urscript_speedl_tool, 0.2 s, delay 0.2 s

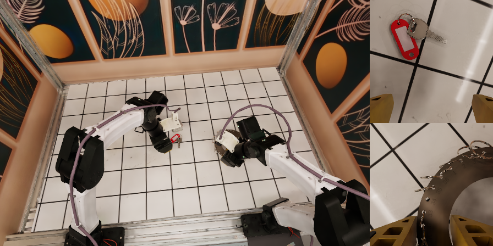R 136 785 354, -42 87 27, 53 -1 85, 28. L -104 796 420, 25 97 0, 40 -10 -91, 67. Camera 860, -2 84 54, 100 3 0

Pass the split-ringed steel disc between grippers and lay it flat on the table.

speedl(in_tool([-0.074, 0.028, 0.019, -0.02, -0.03, 0.03]), a=5) # right
rq_move(255) # right
speedl(in_tool([0.001, 0.000, -0.003, 0.02, -0.01, 0.01]), a=5) # left
rq_move(69) # left
